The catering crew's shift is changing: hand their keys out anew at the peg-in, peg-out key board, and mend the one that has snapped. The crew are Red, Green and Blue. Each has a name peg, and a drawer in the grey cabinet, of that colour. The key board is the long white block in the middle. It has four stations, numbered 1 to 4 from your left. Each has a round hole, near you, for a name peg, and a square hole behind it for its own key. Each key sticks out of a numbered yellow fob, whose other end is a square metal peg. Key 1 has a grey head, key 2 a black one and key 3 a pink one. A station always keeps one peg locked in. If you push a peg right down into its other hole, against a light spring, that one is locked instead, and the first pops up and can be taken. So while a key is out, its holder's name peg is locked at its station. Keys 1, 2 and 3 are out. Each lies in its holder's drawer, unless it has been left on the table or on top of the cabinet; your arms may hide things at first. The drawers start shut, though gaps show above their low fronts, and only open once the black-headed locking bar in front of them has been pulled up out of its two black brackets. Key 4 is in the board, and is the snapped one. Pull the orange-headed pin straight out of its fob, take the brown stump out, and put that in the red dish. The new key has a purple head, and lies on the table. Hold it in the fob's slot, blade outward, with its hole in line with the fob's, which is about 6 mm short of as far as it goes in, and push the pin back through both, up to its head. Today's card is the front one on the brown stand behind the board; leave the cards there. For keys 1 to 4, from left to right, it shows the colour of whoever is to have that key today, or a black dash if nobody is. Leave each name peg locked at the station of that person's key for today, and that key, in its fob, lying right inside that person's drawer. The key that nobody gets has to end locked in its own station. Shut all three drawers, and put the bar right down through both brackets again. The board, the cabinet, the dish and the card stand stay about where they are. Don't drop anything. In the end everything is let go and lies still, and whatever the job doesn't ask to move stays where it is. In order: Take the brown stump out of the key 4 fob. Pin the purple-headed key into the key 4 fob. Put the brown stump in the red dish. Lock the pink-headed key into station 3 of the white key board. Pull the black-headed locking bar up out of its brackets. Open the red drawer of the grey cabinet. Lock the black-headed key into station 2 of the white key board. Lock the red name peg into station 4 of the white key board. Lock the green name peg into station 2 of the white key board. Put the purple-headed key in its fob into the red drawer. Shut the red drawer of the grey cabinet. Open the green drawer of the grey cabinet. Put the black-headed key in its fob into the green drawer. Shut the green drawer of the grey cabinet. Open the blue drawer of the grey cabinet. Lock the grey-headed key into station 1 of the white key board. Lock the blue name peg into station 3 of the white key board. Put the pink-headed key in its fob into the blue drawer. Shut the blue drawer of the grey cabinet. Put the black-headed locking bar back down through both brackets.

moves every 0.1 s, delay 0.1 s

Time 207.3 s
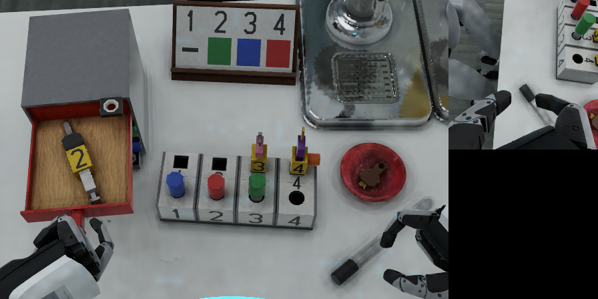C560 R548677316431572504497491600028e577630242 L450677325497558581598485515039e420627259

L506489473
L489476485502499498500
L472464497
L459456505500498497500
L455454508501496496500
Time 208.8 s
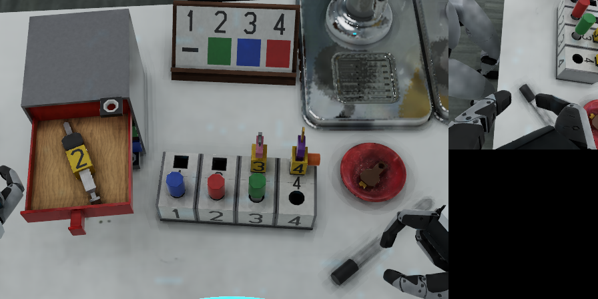C560 R549677316431572504497491600028e577630242 L430653334489569572595486528040e421614254

L513516511498495504500
L510513509498494504500
L507511509498494504500
L509511508499495504500
L506509507499495504500
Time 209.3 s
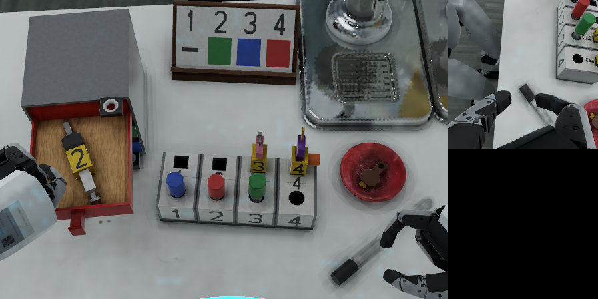C560 R549677316431572504497491600028e577630242 L437661338480571567594494534040e421614255

L504507506500495503500
L503505505500496502500
L502503505500497502500
L501503505500497502500
L501503505500497502500
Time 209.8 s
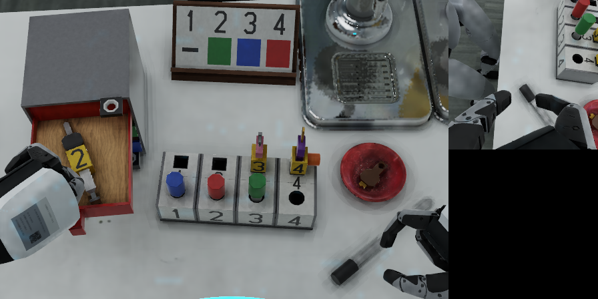C560 R549677316431572504497491600028e577630242 L441665339474572564592499538040e421613258

L501503505500497502500
L499501504501497501500
L497499503
L496497502
L496497502
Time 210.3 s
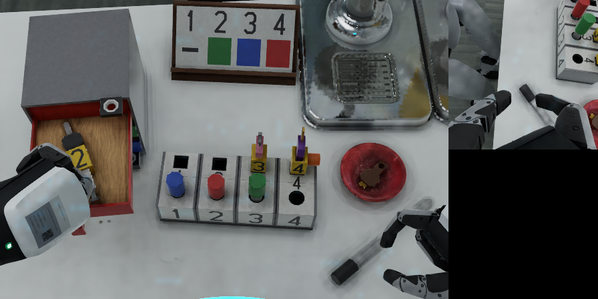C560 R549677316431572504497491600028e577630242 L443667340472572563592501540040e421612260

L496497502
L496497503
L496497502
L497498502
L498499501
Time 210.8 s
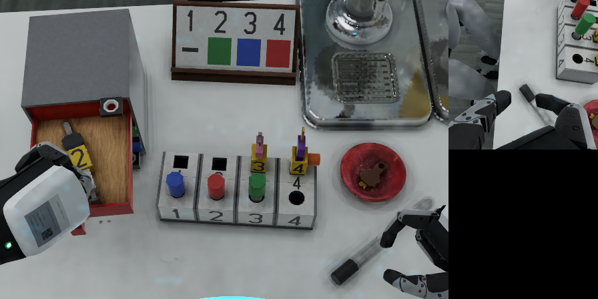C560 R549677316431572504497491600028e577630242 L442666340471572564591500541040e421612261

hold
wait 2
L506502513
L512505526
L511509531
L499510526500493499500
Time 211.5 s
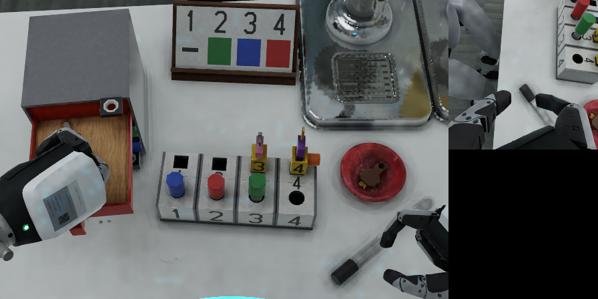C560 R549677316431572504497491600028e577630242 L449667346474572564593502536040e423608271

L494503524502492499500e506507518
L499495518504496500500e500506504
L498494510503499501500
L498501504
L497510501
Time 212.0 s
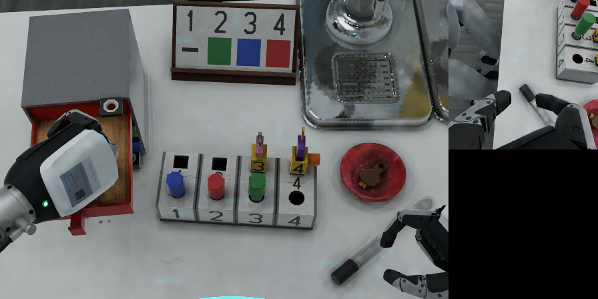C560 R549677316431572504497491600028e577630242 L449670353471572563591500542040e428608282

L497511501
L498504504503500501500
L499502504503500501500
L499499504503500501500
L499500503
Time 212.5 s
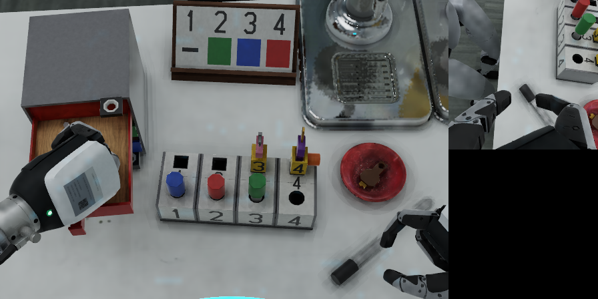C560 R549677316431572504497491600028e577630242 L448676352471573561590501543040e427612283

L498502503
L497505501
L498502503
L499500502
hold
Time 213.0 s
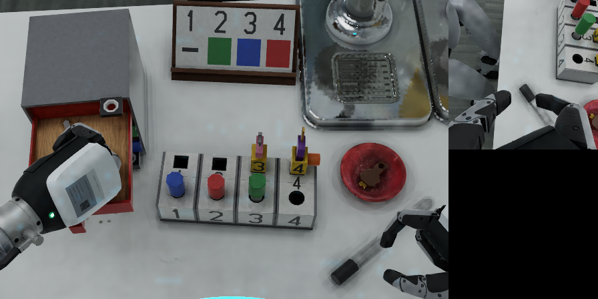C560 R549677316431572505497491600028e577630242 L448677353471572563590499543040e427615282

L499500499500501502460
L498500499500500501460
L497500499500500501479
L498500499500500501479
L498500499500500501479
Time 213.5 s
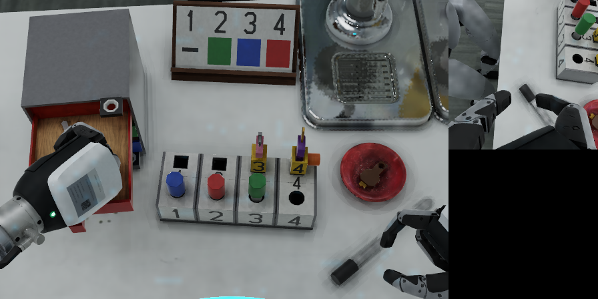C560 R549677316431572505497491600028e577630242 L449677353470572563590500543027e426615282

hold
hold
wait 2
R486497502504499501500 L501499500499499500490
R471495504508497502500 L501499500499498500490
R460493506511496503500 L502498500498497499490
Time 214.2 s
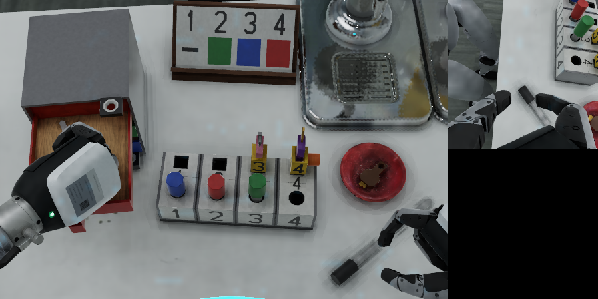C560 R546676316430571506497488599028e577631241 L448677353469571563590501544027e426615282

R460489509513496502505 L504498500498497499490
R462486511513498502505 L505498500497496499490
R462483512513498501500 L505498500497496500490
R473488508509498501500 L504498499498497500490
R472490508509499500500 L505497500498496499490
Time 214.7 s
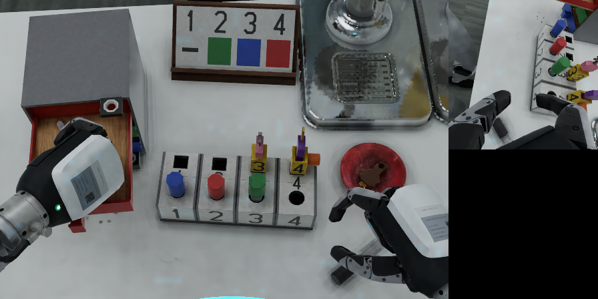C560 R531670322428567518495469595029e573640241 L448676353465574558587503549026e426613281

R468491509511500501500 L505496500497495499490
R460488512513501502500 L507495501496494499490
R462501509509500500505 L508494501495492499490
R465513507504499499505 L510493501494490498490e499499497
R476513502 L506485493496494498490e495495486
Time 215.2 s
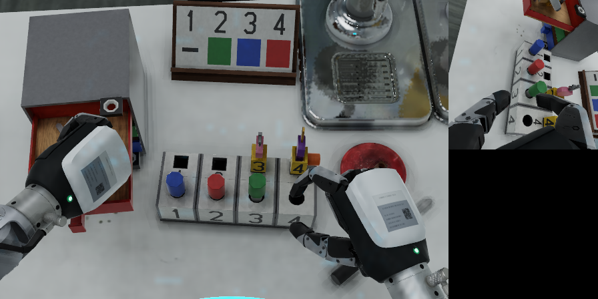C560 R519667329427561529499456590030e569649244 L449675353459577549582507557026e426611279

R486509498 L505476487498499498490
R493504496 L500468484501499496490
R494500497 L495469481502496495490
R494499497 L493470481503494493490
R494498497 L499479488502496495490
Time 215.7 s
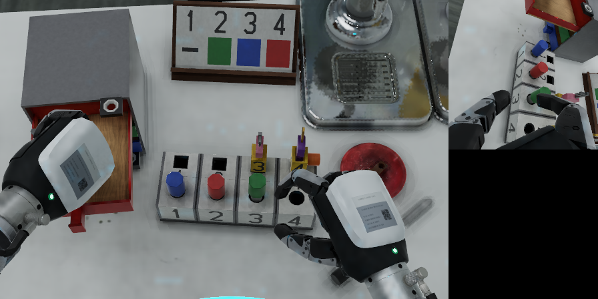C560 R516671329427562529498456590030e567653246 L445666347457579543576505565026e423608269

R495498498 L498479488502496494490
R496497499 L493475486502494494490
R497497499 L487469483503491493490
R498498499 L496479489502495495490
L495481489502495494490
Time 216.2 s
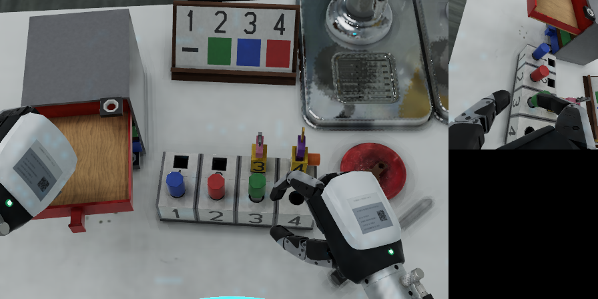C560 R514671329427562528497456590030e567653246 L438654340458581540566496575026e422607254

L488478487503492492490
L485475485504491492490
L485475485504491491490
L484475484504490490490
L486479486503491491490
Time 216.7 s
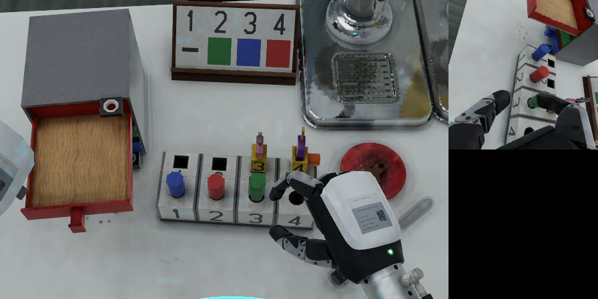C560 R514670329427562528497456590030e566653246 L430644333462584538551485584026e426608241

L483479486504489491490
L477479484505487489490
L482484487504490491490
L482486487504490490490
L478485485504487489490
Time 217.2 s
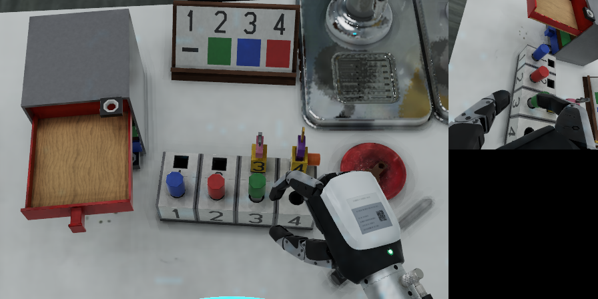C560 R514670329427562528497456590030e566653246 L421636327468587537532474591026e431609233

L473485481505484486490e509507488
L473487481506484486490e508507490
L475492481506485485490
L475496481505484485490
L476498481506484484490
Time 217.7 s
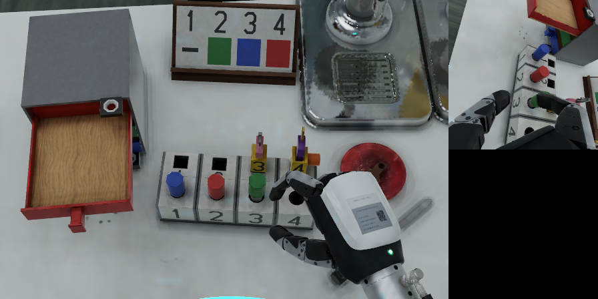C560 R514670329427562528497456590030e566653246 L409631319477590537504463593026e435612227

L477499481506484484490
L479503481506484484490
L481506482505485483490
L483509482505485483490
L483510482505485483490
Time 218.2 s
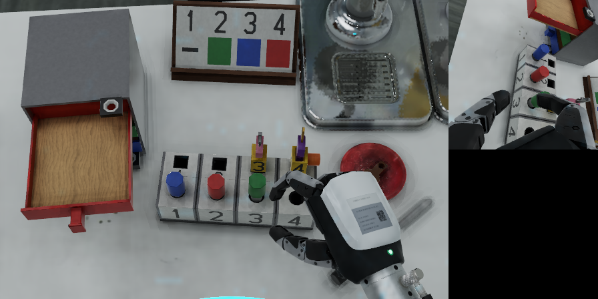C560 R514670329427562528497456590030e566653246 L400631311490591541471458586026e438614224

L486513483505485483490
L490516484505486483490
L493518484504487482490
L495519485504488482490
L498520486504488482490
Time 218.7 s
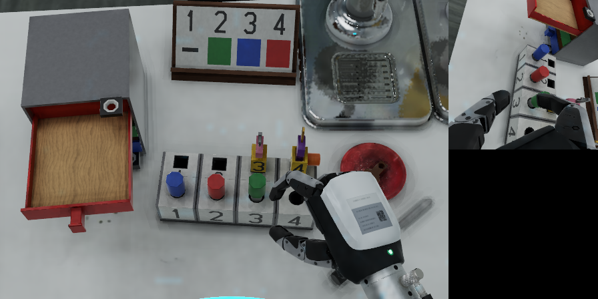C560 R514670329427562528497456590030e566653246 L393638303504588548442464573026e441618222

L501522487504488482490
L504523487503488482490
L507524489503489482490
L510524491502490481490
L513525492502491481490
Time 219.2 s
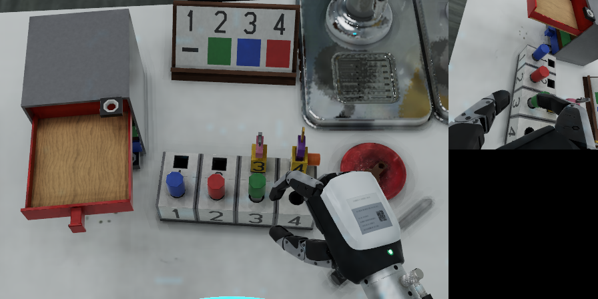C560 R514670329427562528497456590030e566653246 L393648297519580556420480556026e444621220

L516525493502492481490
L518525493502492481490
L522525496502492480490
L525525497501493480490
L528525499501494479490
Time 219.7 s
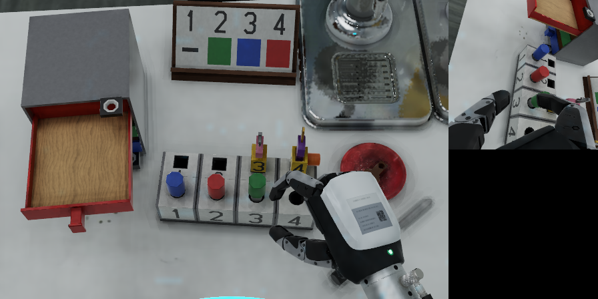C560 R514670329427562528497456590030e566653246 L400659294535568564410505543026e447624219

L530525500501495479490
L533523502501495479490
L536523503501496479490
L538520504501497480490
L540519505500498480490
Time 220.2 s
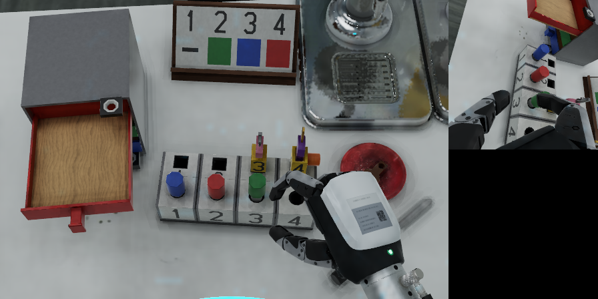C560 R514670329427562528497456590030e566653246 L413670294549551571413534535026e448629219

L529513504499499486490
L530512505499500487490
L534512506500499485490e498499500
L531510505500500487490e497496500
L534509507500501485490
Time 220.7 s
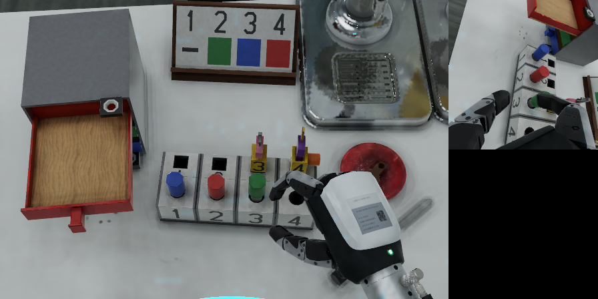C560 R514670329427562528497456590030e566653246 L426675297556537574422554532026e449632219

L537509509500502484490
L535508508500502486490
L538508507499502485490
L540507509499502484490e494504504
L539506509500503485490e493501504
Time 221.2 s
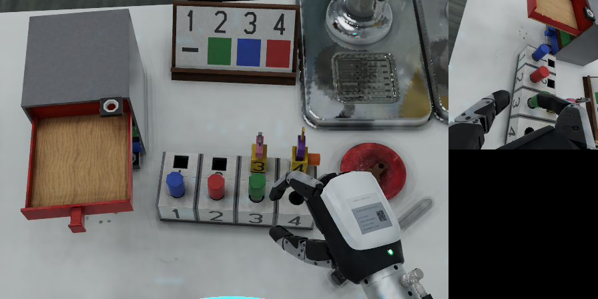C560 R514670329427562528497456590030e566653246 L439678302562522575435569533026e448637221

L541505509500504484490
L541503512501503484490
L541502512501503484490
L543503510500504483490
L544502510500505483490e494511510
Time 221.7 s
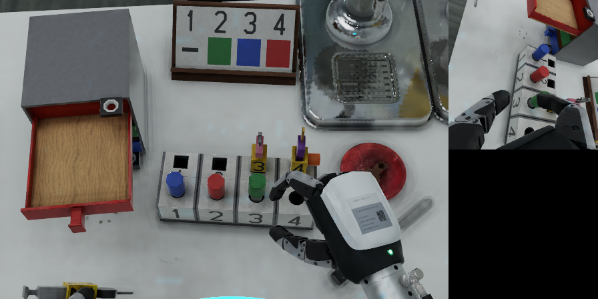C560 R514670329427562528497456590030e566653246 L454679308567506574452580536026e446642225

L543502510500505484490e494510510
L543500511500505483490
L544497514501505482490
L543497513501506483490
L544498512500506483490
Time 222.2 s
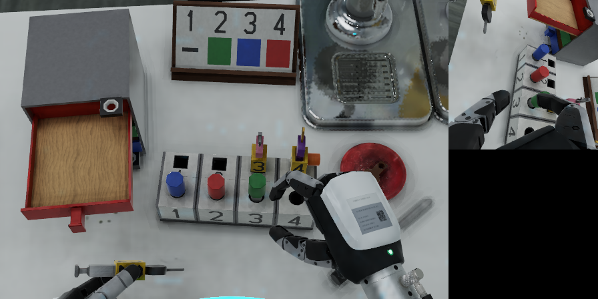C560 R514670329427562528497456590030e566653246 L469680315569489572473588540026e446650232

L545498512500507483490
L545497511500507483490
L544496512501508483490
L542495513502509483490
L538495513502508485490
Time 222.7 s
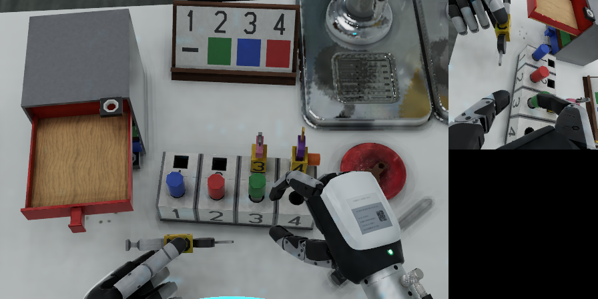C560 R514670329427562528497456590030e566653246 L485679324569472567496590543026e449659242

L527497506501506490490
L525496503501506491490e499503510
L524494503502506492490
L524493504502506491490
L521493503502505492490
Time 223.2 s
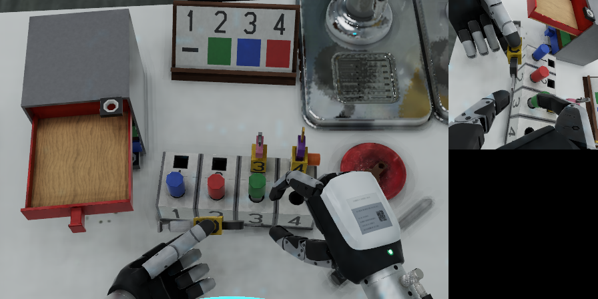C560 R514670329427562528497456590030e566653246 L494679329568462563510589544026e450663249

L519494501501505493490
L517493500502504494490
L517493499502504495490
L516492499502504495490
L516492500502505495490
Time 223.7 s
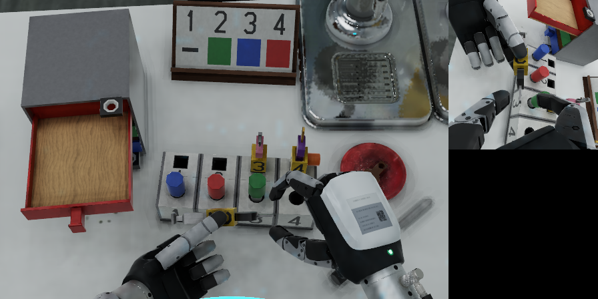C560 R514670329427562528497456590031e566653246 L498679332567457561516588544026e452664252

L515492499502504495490
L513493497502504496490
L511492495502503497490
L510492495502503497490
L509492495502503498490
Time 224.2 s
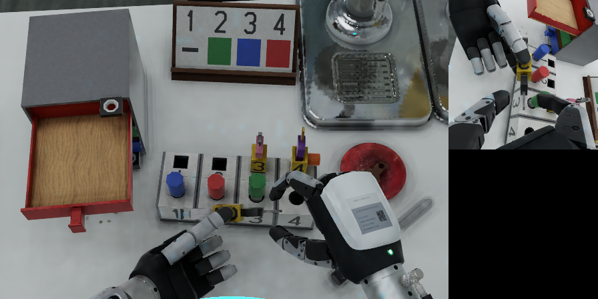C560 R514670329427562528497456590031e566653246 L499679333566455560519588544026e453665254

L509492494502503498490
L510492494501503498490
L508492495501503498490
L505494497501502498490
L503497498
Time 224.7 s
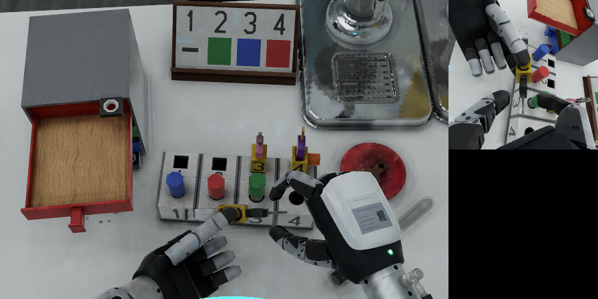C560 R514670329427562528497456590031e566653246 L501678332567454559521587545026e452665253

L502499499
hold
hold
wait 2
R496504502
R493507503501501500500
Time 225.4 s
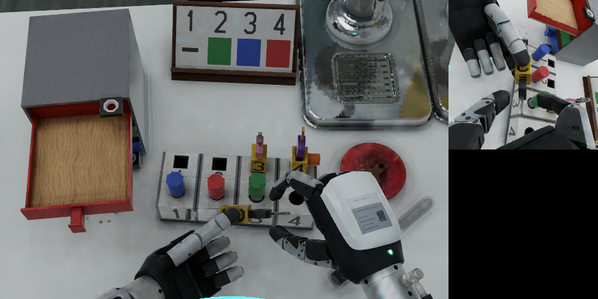C560 R514670329427562528497456590031e566653246 L502677331567453558523587545026e452665253

R491510503
R493511502
R494510502500501499500
R496507501
R496506501
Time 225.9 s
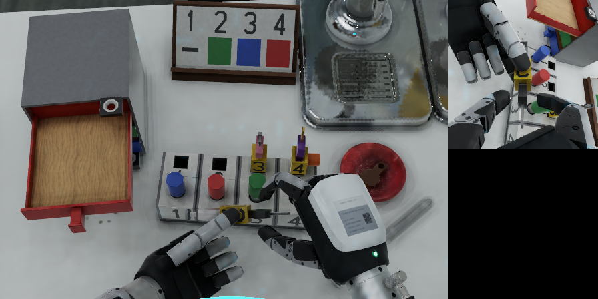C560 R511673330427561530498454589031e564656247 L502677332567453558522587545026e452665253

R495506502
R494506503
R496506502
R498504501
R499503500
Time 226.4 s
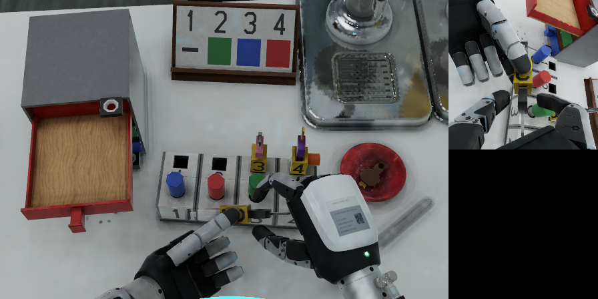C560 R509675331427562530498454589031e562657247 L502677332567453558522587545026e452665253

R499501500500500500467
R499501500500500500467
R499501500500500500492
hold
hold
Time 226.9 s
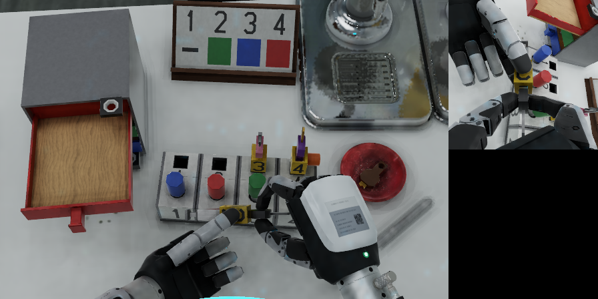C560 R509675331427562530498454589009e562657248 L502677332567453558522587545026e452665253

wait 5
L500499500500500500526
L500499500500500500526
L500499500500500500515
L500499500500500500506
hold
hold
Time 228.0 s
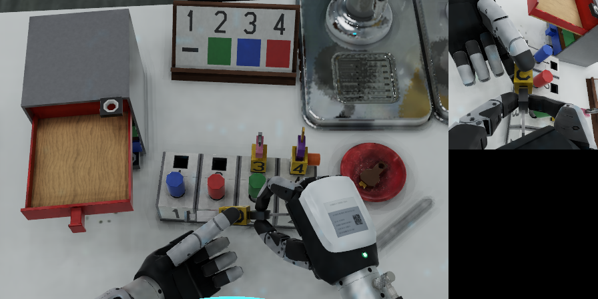C560 R509676331428562530498455589009e562658248 L502677331567453558522587545039e452665253

hold
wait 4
R497491512503496494496 L497505492
R495482524507491488496 L494510484
R494477530508488484496 L491510480
R495479529508489484496 L492506480
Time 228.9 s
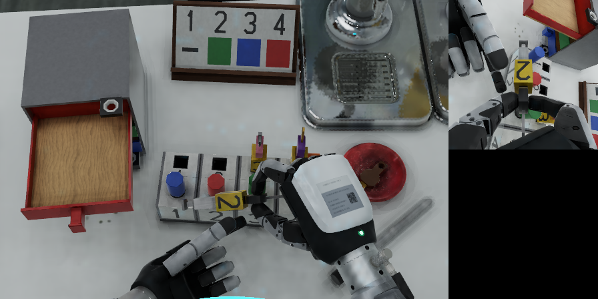C560 R507671336431567529487450586009e564657255 L500679328566453558522587544039e451664250

R496483528507489484496 L493497479
R497484529506490483496 L493490479
R497485528506490483496 L482489480505503506500
R497487526507490483496 L473489481509506512500
R498490524507490483496 L470492483512508516500
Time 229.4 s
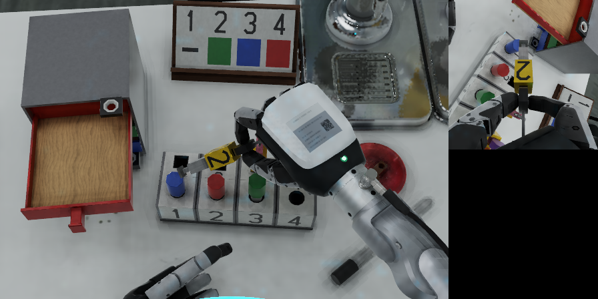C560 R504662348446579527458447573009e568653275 L495678318570455555520587546039e447658241

R499490524507490483496 L470493487513507517500
R500492523507490483496 L472494491514506518500
R502493522508491483496 L473494492513506518500
R502495520508491484496 L475495495513507519500
R501496518508491484496 L475496496513507520500
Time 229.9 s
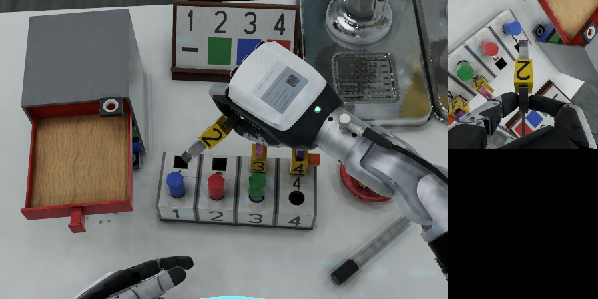C560 R501658356463589527431454556009e566643290 L483675313585464538507580560039e438648237

R501496516508491485496 L476496498514507520500
R499497513509490485496 L476496499514506520500
R499498511509490485496 L478497499513507520500
R499500510509491485496 L477497500513507521500
R499501508509491485496 L477497500513507521500
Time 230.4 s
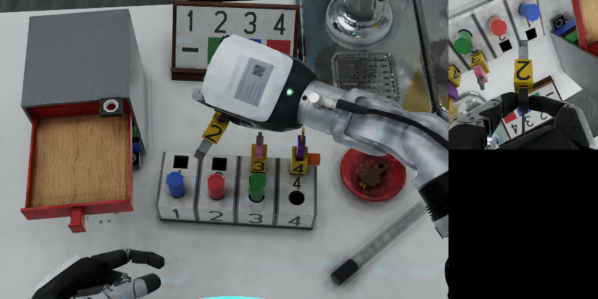C560 R499660359482593533411470536009e562635299 L476672312596480522497567574039e434642236

R499501506509491485496 L477497500514506521500
R499502505510491486496 L476497500514506522500
R498502504510491486496 L476498500513506522500
R497502504510491487496 L476499501512506521500
R497500504509493488496 L477499501511506519500
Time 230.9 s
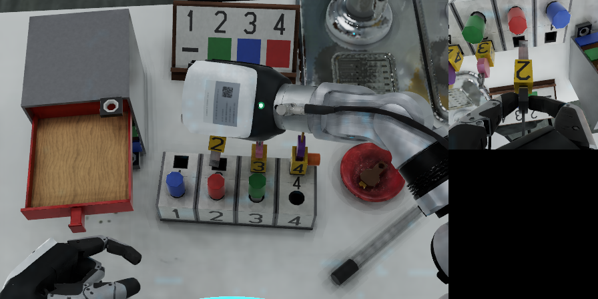C560 R497666358499591542402491515009e558630303 L469669311600501508492549587039e433638234

R498498506508495492496 L480500501509504516500
R499496506505498496496 L482500501507503514500
R500495508503501500496 L484501500506502513500
R500495508502502502496 L483501500506502513500
R499495508502502503496 L484501500506502512500
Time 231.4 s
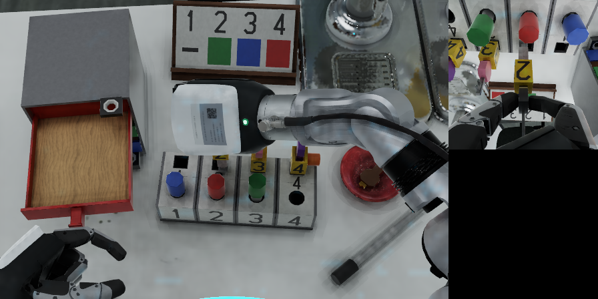C560 R497670357506588547400504506009e556629305 L465668311599517502492536593039e432637234

R500495509502503503496 L484501501505501511500
R500493509502503503496 L486502501503500508500
R501492508501503503496 L488503501501499506500
R501492507501503502496 L490503501500499505500
R501493507501503502496 L490502501500499505500
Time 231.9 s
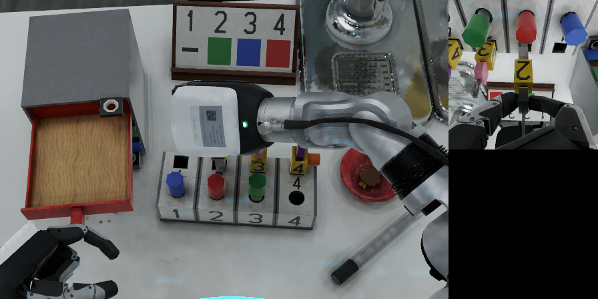C560 R496671357505587548400502506009e556630305 L464667311597523500493531595039e432637234

R502493507501503502496 L490502501500499504500
R502492507501503502496 L490502501500499504500
R501493507501502502496 L492502501500499503500
R501493505 L495501500
R500494504 L498501500
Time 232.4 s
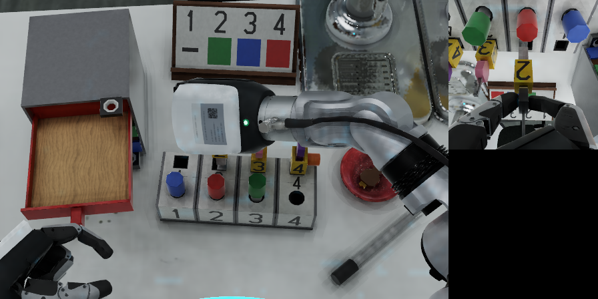C560 R497671358506587548400502508009e556630305 L462668312597526501491530595039e432636234

R498494502
R499496501
R499497501
hold
hold
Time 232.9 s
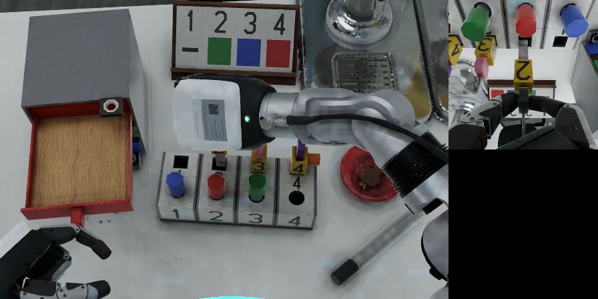C560 R497670359505587549400501508009e556629305 L461668312596527501491530595039e432636234

hold
hold
R500504501499502500496
R499507501
R500508500
R501508498
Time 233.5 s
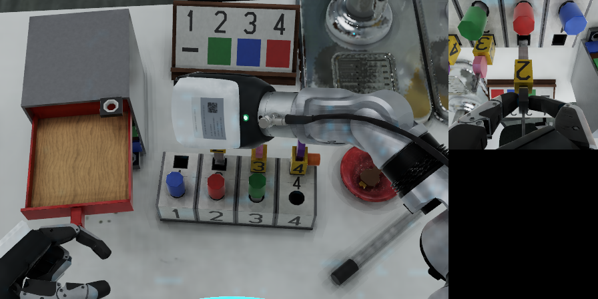C560 R496670359505587549400500509009e556630305 L461668312596527501491530595039e432636234

R503509497
R503508497
R502508498
R501508498
R500509500
